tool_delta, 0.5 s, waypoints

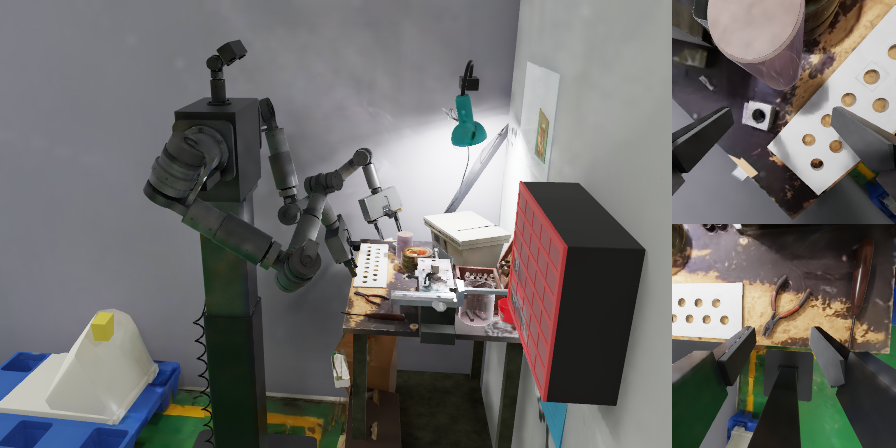R 55 761 1683, 41 91 8, -6 11 -99, 44. L 201 791 2073, 32 93 -18, -80 16 -57, 80. Camera 871, 0 34 94, 100 0 0

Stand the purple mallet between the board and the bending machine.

R500500500500500500499 L553491477502538459501
